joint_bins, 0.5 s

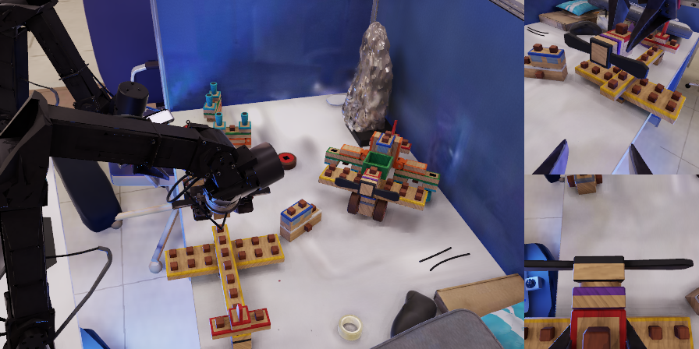R joints 4 100 76 -51 -35 -70, 359 -173 123, 13 59 -80, 98 -20 2, 31. L joints -31 103 37 49 32 9, 314 -15 105, 37 -90 -24, -91 -40 7, 45. Camera 161 -819 740, 31 71 -63, 92 -40 0

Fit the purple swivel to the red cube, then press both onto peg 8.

128 128 128 128 129 128 0 127 142 122 159 129 133 131
